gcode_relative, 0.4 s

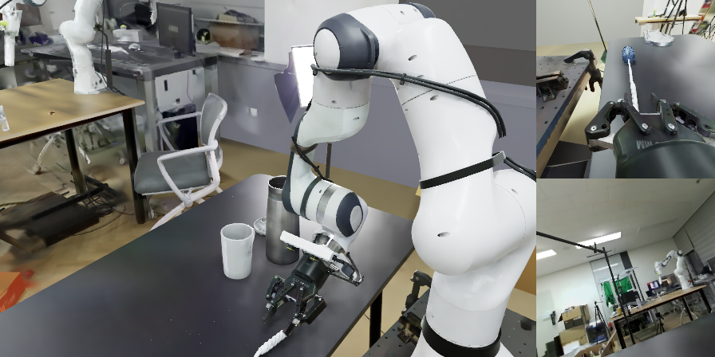R 337 73 55, -4 87 -49, 100 2 -5, 54. Camera -163 629 757, 62 -66 -43, -73 -69 0

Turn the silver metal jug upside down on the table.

G91 G1 X38.5 Y-56.4 Z41.3 A5.6 B21.8 C-30.3 S88.3
